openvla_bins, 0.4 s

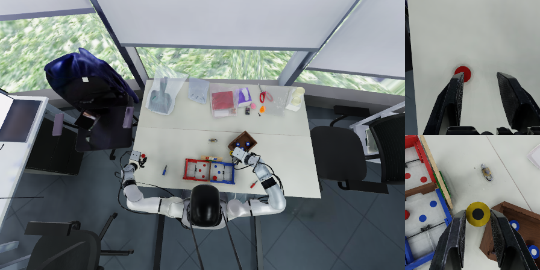R 173 106 971, -56 -19 80, 50 -86 15, 25. L -374 140 1068, 19 -37 91, 97 24 -10, 37. Camera 1122, 1 -32 -95

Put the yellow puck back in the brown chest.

158 104 133 114 137 167 0 126 130 137 127 126 125 111
